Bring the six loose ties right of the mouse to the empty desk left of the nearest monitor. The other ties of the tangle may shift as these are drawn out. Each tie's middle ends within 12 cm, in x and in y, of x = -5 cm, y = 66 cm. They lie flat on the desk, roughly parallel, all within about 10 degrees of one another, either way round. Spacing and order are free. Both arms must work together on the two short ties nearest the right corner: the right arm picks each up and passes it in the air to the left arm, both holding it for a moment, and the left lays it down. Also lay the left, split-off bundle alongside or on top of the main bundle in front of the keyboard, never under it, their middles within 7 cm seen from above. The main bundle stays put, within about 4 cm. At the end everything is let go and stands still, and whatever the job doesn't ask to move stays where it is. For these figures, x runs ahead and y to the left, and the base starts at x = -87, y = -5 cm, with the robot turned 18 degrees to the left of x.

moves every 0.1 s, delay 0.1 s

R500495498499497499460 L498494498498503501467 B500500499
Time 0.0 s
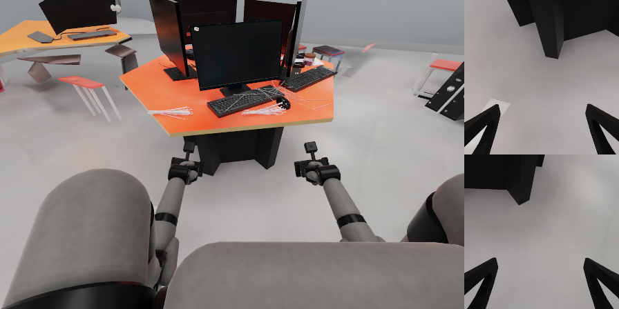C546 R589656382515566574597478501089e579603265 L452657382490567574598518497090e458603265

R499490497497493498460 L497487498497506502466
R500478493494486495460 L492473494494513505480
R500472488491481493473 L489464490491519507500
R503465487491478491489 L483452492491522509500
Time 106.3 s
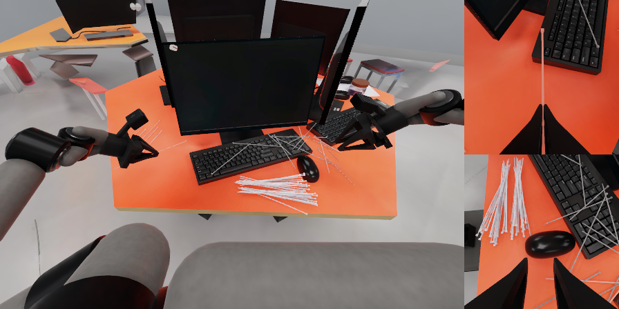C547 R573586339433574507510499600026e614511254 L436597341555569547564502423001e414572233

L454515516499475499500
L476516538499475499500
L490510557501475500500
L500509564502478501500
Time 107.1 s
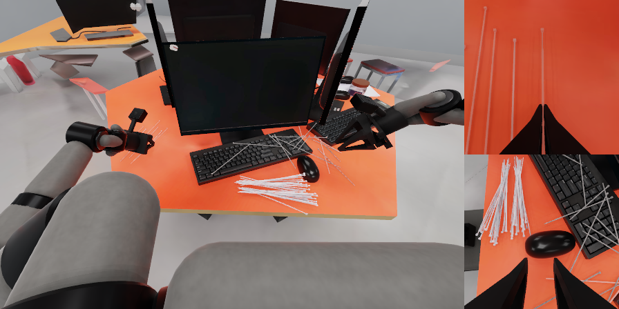C547 R573586339433574507510499600026e614511254 L423615375520570568596500472001e417576257

L499509511
L500506504
L499507501
L499502501
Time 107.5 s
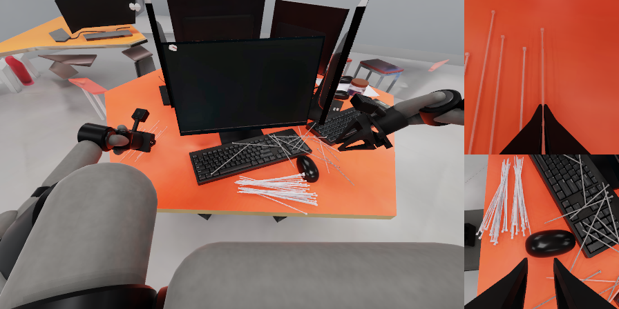C547 R573586339433574507509499600026e614511254 L423618378519570569596501473001e419576261

hold
hold
hold
hold
hold
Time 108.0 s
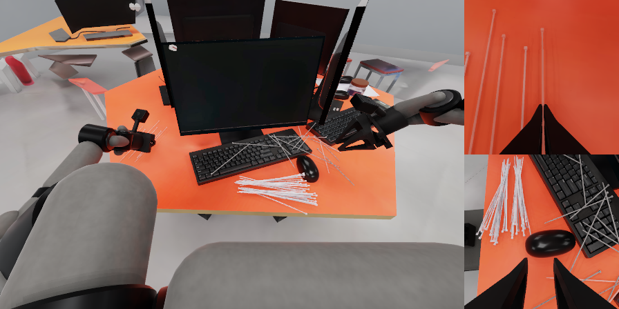C547 R573586339433574507509499600026e614511254 L422619378518570569596501474001e419577261

hold
L500499500500500500514
L500499500500501500513
L500499500500500500510
L500499500
L500498500
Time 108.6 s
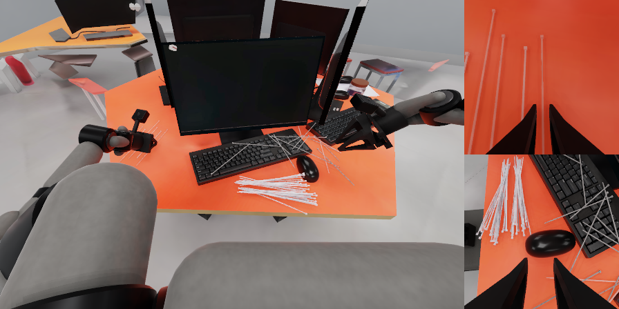C547 R573587339433574507509499600026e614511254 L422619378518570569596501473013e419577261

L501498500
L500498500
L500498500
L500497500
L500497500
L500491500
L500485500
L498474500
L495464499
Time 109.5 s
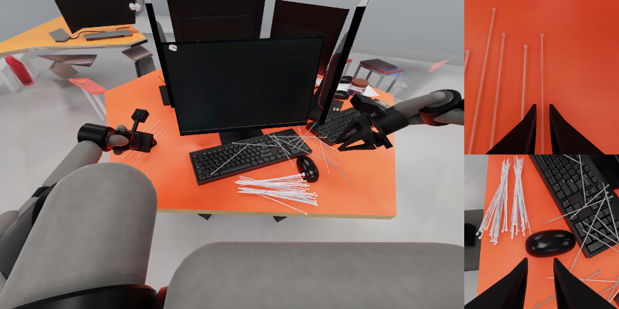C547 R573587339433574507509499600026e614511254 L422616377519570568597500474013e418575261

L485457496499501501532
L479455492498501501532
L474453489497501501519
L473453487497501501500
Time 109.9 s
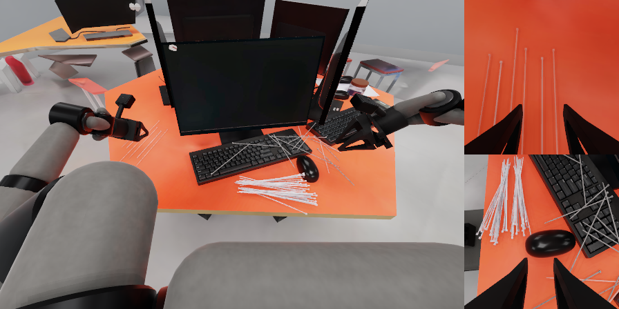C547 R573587339433574507509499600026e614511254 L414599375518572567597501474045e414567260

L476459488497501501500
L477465490497500501500
L487480493
L494489496
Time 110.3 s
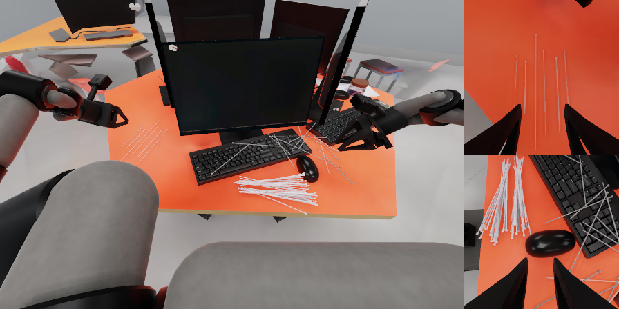C547 R573587339433574507509499600026e614511254 L405586371517574565596501474045e411558259

L500495498
L501497498
L501497498
L501497499
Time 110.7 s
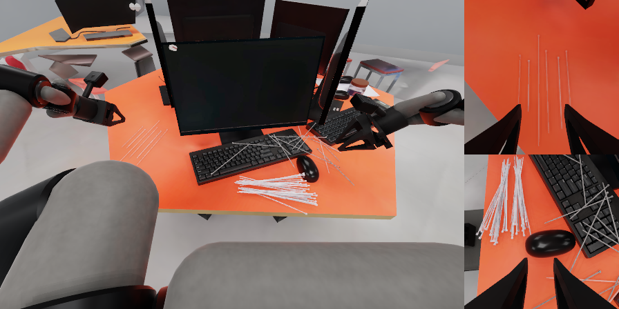C547 R573587339433574507509499600026e614511254 L404585371517574565596501473045e410557259

L501497499
L501498499
L501498498
L502498499
L502498499
L502497499
L502498499
L502498499
L502498499
L502498499
L501498499
L501498499
L501498499
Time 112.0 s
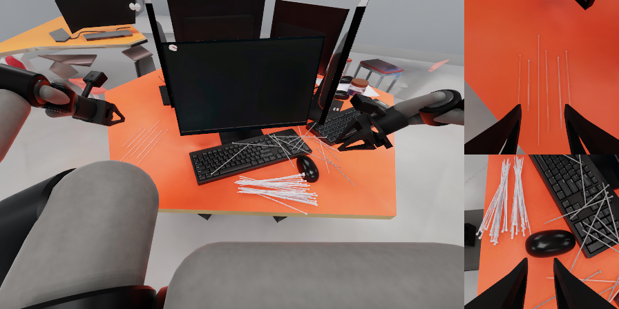C547 R573587339433574507509499600026e614511254 L404585371517574565596501473045e410557259

L501498499
L501498499
L501498500
L501498500
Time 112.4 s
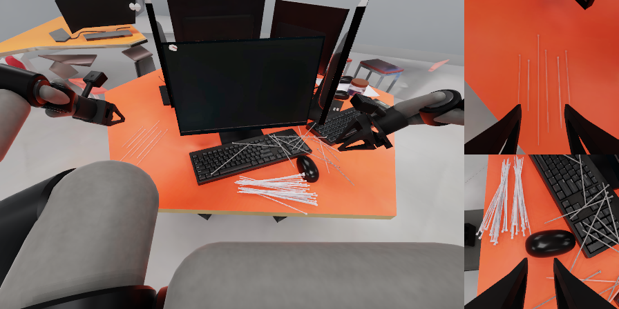C547 R573587339433574507509499600026e614511254 L404585371517574565596501473045e410557259

L501498499
L501498499
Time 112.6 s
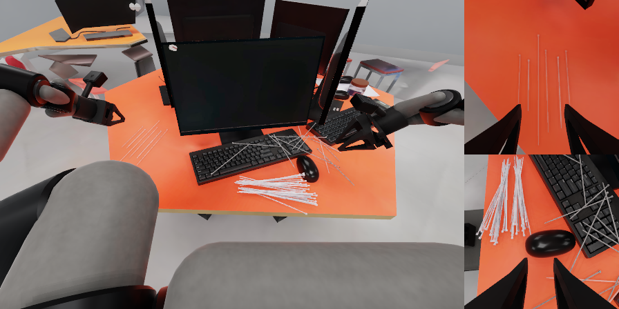C547 R573587339433574507509499600026e614511254 L404585371517574565596501473045e410557259

done
